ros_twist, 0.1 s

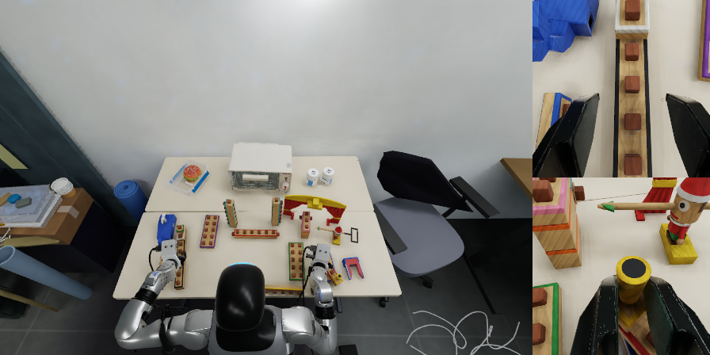R 291 -279 66, 87 -24 -42, -26 -97 2, 16. L 280 300 66, 70 10 -71, 14 -99 0, 48. Camera -111 -44 1030, 63 -2 -78, -2 -100 1

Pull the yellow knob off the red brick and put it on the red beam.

right_twist: {linear: {x: -0.012, y: 0.005, z: -0.028}, angular: {x: 0.02, y: 0.08, z: 0.00}}
right_gripper: {position: 0.001}
left_twist: {linear: {x: 0.000, y: 0.000, z: 0.000}, angular: {x: 0.00, y: 0.00, z: 0.00}}
left_gripper: {position: 0.048}
